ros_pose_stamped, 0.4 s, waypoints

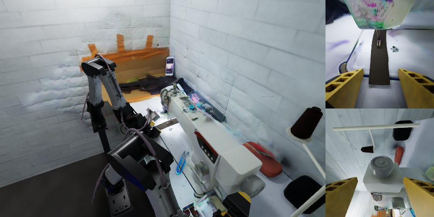R 312 -539 169, 98 22 4, 4 2 -100, 93. L 288 10 15, 84 8 -53, 9 -100 -1, 71. Camera 19 -639 680, 35 72 -60, 90 -43 0
right_pose: {position: {x: 0.3122, y: -0.5392, z: 0.1694}, orientation: {x: -0.538, y: 0.437, z: -0.448, w: 0.565}}
right_gripper: {position: 0.0933}
left_pose: {position: {x: 0.2875, y: 0.0100, z: 0.0146}, orientation: {x: -0.874, y: -0.037, z: -0.483, w: 0.025}}
left_gripper: {position: 0.0707}

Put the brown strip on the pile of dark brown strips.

right_pose: {position: {x: 0.3122, y: -0.5392, z: 0.1693}, orientation: {x: -0.538, y: 0.438, z: -0.447, w: 0.565}}
right_gripper: {position: 0.0940}
left_pose: {position: {x: 0.2883, y: 0.0129, z: 0.0074}, orientation: {x: -0.877, y: -0.035, z: -0.479, w: 0.029}}
left_gripper: {position: 0.0658}
